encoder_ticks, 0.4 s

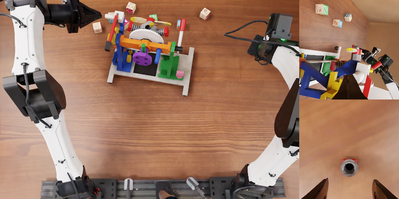R joints -11 115 78 -24 9 15, 472 -369 69, 45 -24 -86, -48 -87 -1, 48. L joints 10 140 138 -74 63 -18, 526 198 217, 29 -86 -42, 14 -40 91, 0. Camera 37 35 886, 30 0 -95, -1 -100 -1
1919,3356,2940,1779,2150,2221,48,2165,3636,3621,1211,2769,1841,0

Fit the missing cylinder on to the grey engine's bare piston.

1913,3419,2951,1824,2138,2207,47,2165,3636,3623,1211,2769,1841,0
